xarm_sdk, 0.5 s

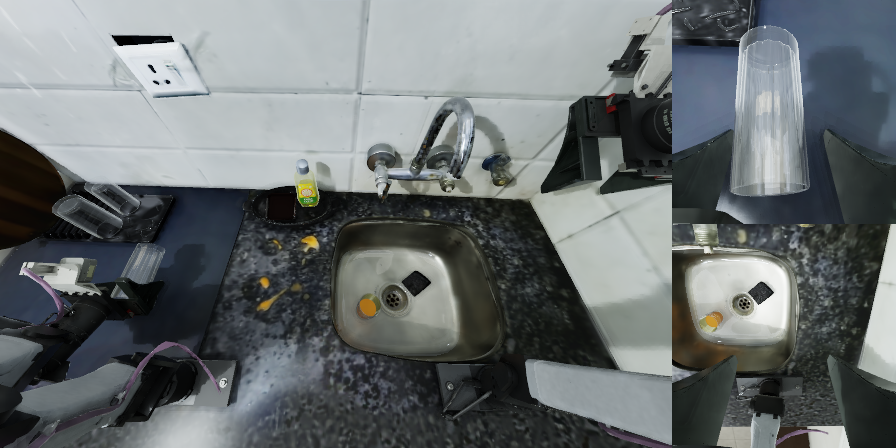R 274 -355 297, 43 0 -90, 0 -100 0, 87. L 187 467 31, 91 -1 -42, 0 -100 2, 86. Camera 53 2 543, 51 1 -86, 1 -100 0
right.set_servo_cartesian([273.9, -355.5, 296.7, 179.8, -25.6, -0.1])
right.set_gripper_position(850)
left.set_servo_cartesian([187.3, 466.5, 31.5, 177.2, -65.1, 2.6])
left.set_gripper_position(841)

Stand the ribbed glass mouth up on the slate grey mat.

right.set_servo_cartesian([274.0, -355.4, 296.9, 179.8, -25.7, -0.1])
left.set_servo_cartesian([187.3, 466.8, 32.3, 177.0, -65.1, 2.6])
left.set_gripper_position(453)
